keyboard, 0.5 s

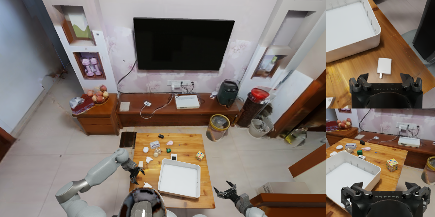R 418 1154 362, -31 57 76, 93 0 38, 102. L -135 1283 426, 44 87 -22, -50 3 -87, 80. Camera 1394, 2 74 68, 100 -2 0

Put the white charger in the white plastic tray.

L> d9 f19 s3 e3 j1 x1
